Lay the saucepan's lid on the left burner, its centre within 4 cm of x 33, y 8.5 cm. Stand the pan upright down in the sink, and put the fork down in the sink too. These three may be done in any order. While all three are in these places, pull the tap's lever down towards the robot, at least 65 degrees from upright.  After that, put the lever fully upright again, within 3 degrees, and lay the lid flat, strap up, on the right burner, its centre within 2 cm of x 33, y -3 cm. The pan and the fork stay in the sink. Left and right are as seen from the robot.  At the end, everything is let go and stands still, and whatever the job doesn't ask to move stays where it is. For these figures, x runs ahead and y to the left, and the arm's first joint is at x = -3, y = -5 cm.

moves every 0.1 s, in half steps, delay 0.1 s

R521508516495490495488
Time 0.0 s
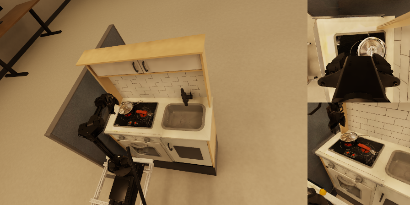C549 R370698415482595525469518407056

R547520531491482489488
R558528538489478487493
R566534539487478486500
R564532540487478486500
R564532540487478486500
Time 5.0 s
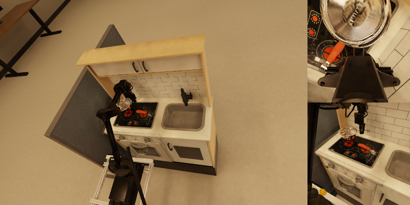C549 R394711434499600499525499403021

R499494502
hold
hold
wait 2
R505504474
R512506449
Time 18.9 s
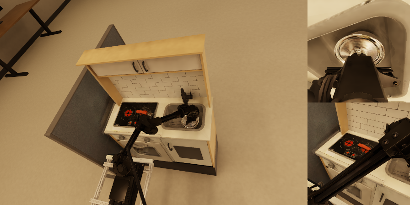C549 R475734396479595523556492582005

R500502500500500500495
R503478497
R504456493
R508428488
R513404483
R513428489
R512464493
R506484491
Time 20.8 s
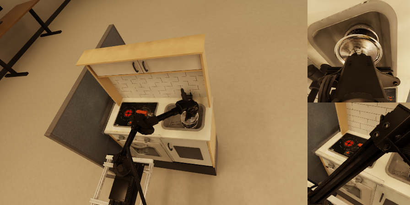C549 R474720393478595523555493583005

R453482475
R438482500502498499495
R454488510
R452494518
R440498523
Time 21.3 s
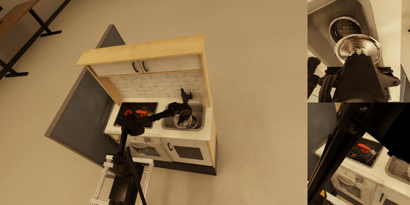C549 R465717388479595522556494583005

R426496528
R426494530
R426496530
R426496530
R425498532
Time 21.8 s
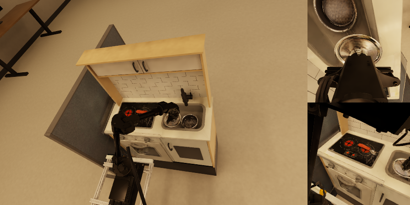C549 R448717393479595522555494583005

R425498534502496501495
R427498534
R427500534
R425502534
R423504533
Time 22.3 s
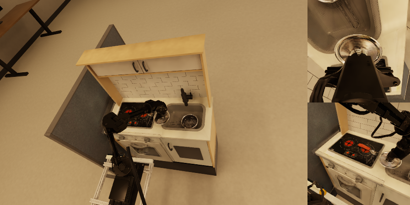C549 R432716399479595522555493583005

R425502534
R425502532
R423502531
R423502531500494500495
R423504531500494500495
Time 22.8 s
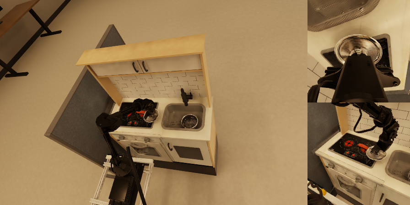C549 R415716407479595521555494583005

R424504529502494501495
R426506530500494500495
R427506532
R425506534502494499495
R425506534502494499495
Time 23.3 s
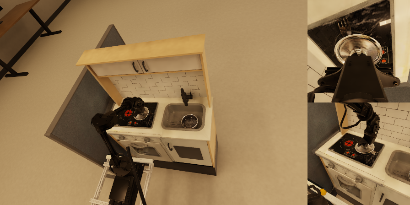C549 R401715414478595522555493583005

R426508530501494498495
R426508530501494498495
R423508531502494501495
R424508529500494500495
R426512528501494498495
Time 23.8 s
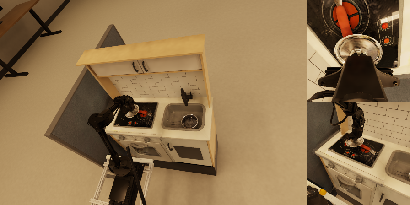C549 R385715421478595522555493583005

R426516528501494498495
R442540515
R461562506499496502495
R478554496
R489534493
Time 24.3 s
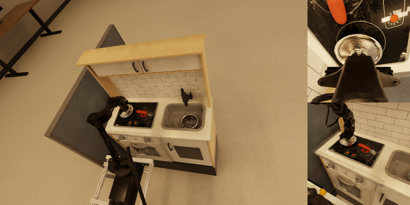C549 R375722425478595522554493584005

R493516494498498499517
R493510496498498499517
R493510496498496499513
R491510495
R493510496
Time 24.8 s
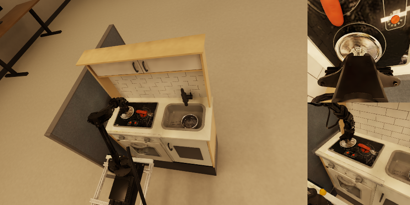C549 R374723425478595522554493584021

R495508497
R497506497
R499476502502498501519
R500448506504498499518
R507434506502502501510
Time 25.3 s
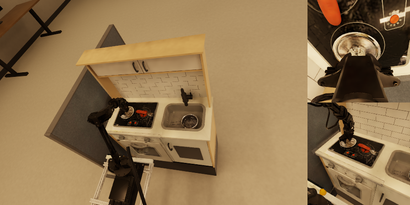C549 R374722424478596519552495585038

R512422509
R512448508
R509474506504504499500
R506490502
R506492502
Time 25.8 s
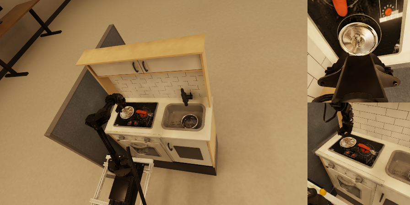C549 R373713425477595521552493585039

R506492502
R506492502
R504494501
R504496501
R504498501
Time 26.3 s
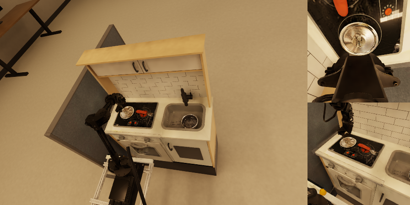C549 R374712425478595522552493585039

hold
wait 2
R528506495495498495500
R555510490489498489500
R568512487487496488500
R563512488487494488500
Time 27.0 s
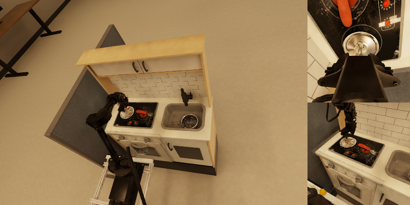C549 R382712423483597516551494586039

R561512488485492486500
R556512486487492488500
R536512491491496494500
R531510494493496494500
R529510491491494494500
